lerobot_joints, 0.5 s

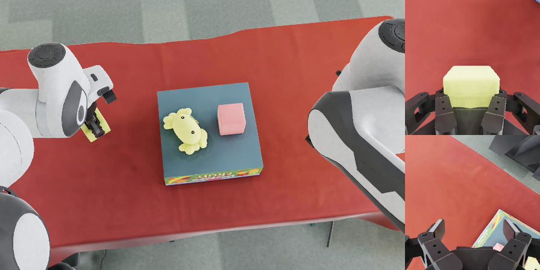R joints 12 -20 -15 -143 -6 124 106, 426 -275 257, 0 0 -100, -50 86 0, 85. L joints 20 27 -19 -117 14 142 10, 595 266 67, 0 -1 -100, -88 -47 0, 48. Camera 149 30 1001, 38 -5 -93, -13 -99 0
{"right_j1.pos": 12.0, "right_j2.pos": -19.8, "right_j3.pos": -15.4, "right_j4.pos": -143.0, "right_j5.pos": -6.1, "right_j6.pos": 123.6, "right_j7.pos": 106.1, "right_grip.pos": 100, "left_j1.pos": 20.4, "left_j2.pos": 26.9, "left_j3.pos": -19.4, "left_j4.pos": -117.4, "left_j5.pos": 13.6, "left_j6.pos": 142.5, "left_j7.pos": 9.7, "left_grip.pos": 56}

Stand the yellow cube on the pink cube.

{"right_j1.pos": 12.0, "right_j2.pos": -19.8, "right_j3.pos": -15.4, "right_j4.pos": -143.0, "right_j5.pos": -6.1, "right_j6.pos": 123.6, "right_j7.pos": 106.1, "right_grip.pos": 100, "left_j1.pos": 16.2, "left_j2.pos": 14.1, "left_j3.pos": -28.5, "left_j4.pos": -117.3, "left_j5.pos": 8.3, "left_j6.pos": 129.6, "left_j7.pos": 11.8, "left_grip.pos": 9}
